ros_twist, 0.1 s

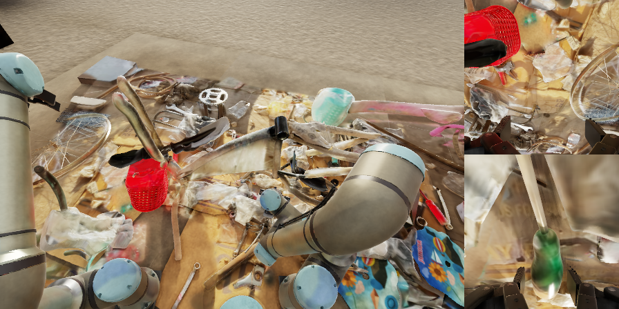R 419 -250 30, 54 -23 -81, 33 94 -5, 52. L 378 529 564, 46 0 -89, -1 100 0, 88. Camera -121 -48 960, 65 2 -76, 4 -100 1

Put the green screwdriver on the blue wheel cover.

right_twist: {linear: {x: 0.004, y: -0.001, z: -0.012}, angular: {x: 0.00, y: 0.00, z: 0.00}}
right_gripper: {position: 0.052}
left_twist: {linear: {x: 0.000, y: 0.000, z: 0.000}, angular: {x: 0.00, y: 0.00, z: 0.00}}
left_gripper: {position: 0.088}
